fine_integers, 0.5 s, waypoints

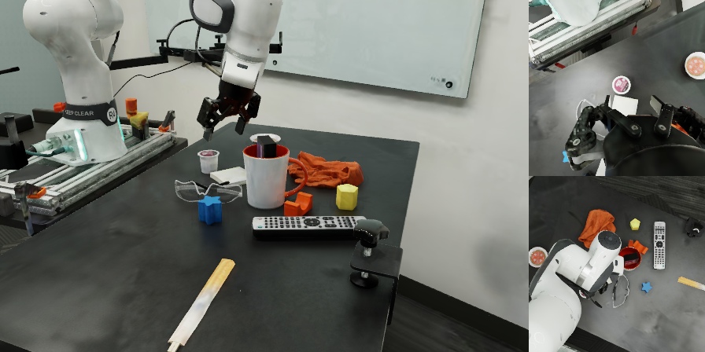R 354 5 92, -35 14 -93, 46 89 -4, 88. Camera 756 -859 387, -30 87 -38, 94 33 0
35375,517,9180,-6580,-26769,-773,8760

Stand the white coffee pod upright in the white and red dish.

32143,311,7678,-6736,-25412,-1826,8760
